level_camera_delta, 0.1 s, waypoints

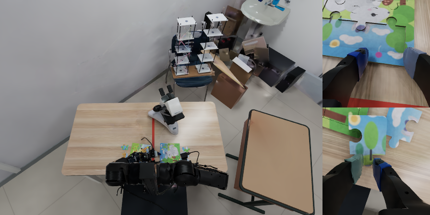R 167 1290 290, -10 93 34, 96 0 29, 12. L 4 1313 346, 87 47 11, 12 0 -99, 41. Camera 1329, 0 86 51, 100 -1 0

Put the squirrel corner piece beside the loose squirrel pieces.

R512504483497503499493 L482522490499501511499
